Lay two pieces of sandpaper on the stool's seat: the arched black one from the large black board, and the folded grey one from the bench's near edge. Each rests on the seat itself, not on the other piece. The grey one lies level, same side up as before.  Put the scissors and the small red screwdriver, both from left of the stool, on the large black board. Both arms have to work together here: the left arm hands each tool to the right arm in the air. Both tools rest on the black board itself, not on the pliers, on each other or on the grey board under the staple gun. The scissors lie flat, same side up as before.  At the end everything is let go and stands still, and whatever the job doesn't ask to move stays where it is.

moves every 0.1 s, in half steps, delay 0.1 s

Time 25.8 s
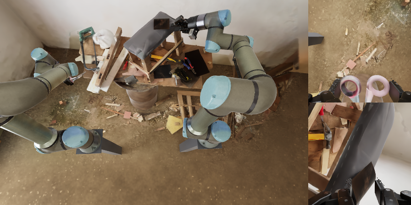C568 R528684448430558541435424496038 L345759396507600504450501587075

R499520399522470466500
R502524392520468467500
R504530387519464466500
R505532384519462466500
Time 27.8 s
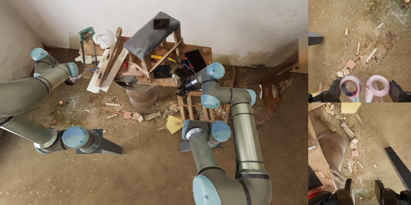C568 R537721356462592510474500403038 L345759396507600504450500587075

R502512480500490496500
R501506490
R500504496
hold
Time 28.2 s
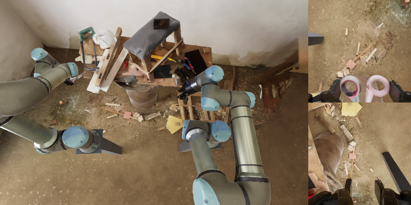C568 R538723353463593508479500402038 L345759396507600504450500587075

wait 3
L514496501
L548488500501502502490
L597476497501504502490
L639466489500506500490
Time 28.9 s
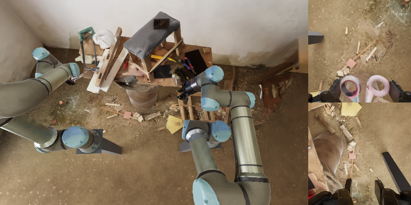C568 R538723353463593508479500402038 L351758396507600504451500587075

L667460477500506500490
L680460460500508500490
L679462443500508500490
L665468430500508500490
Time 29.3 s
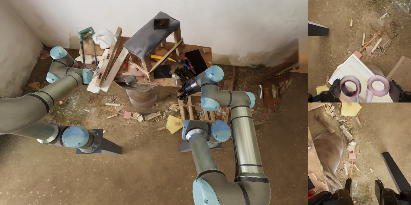C568 R538723353463593508479500402038 L381750392507600504455499589075

L642476425500506500490
L615484427
L582490439500504500490
L549494460
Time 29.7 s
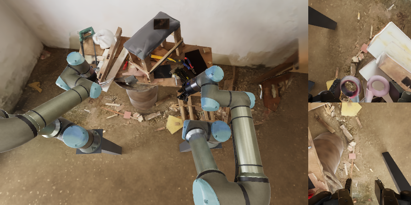C568 R538723353463593508479500402038 L406746379508600504458499591075

L520498482
L503502494
L498502497
hold
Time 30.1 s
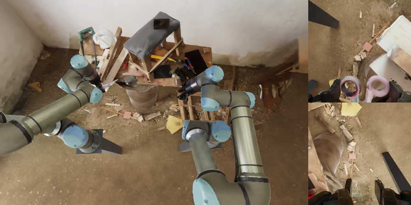C568 R538723353463593508479500402038 L411745375508600504459499591075

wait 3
L515498505498504501490
L558488520498514501490
L622472538499528498490
L687462544501542497490
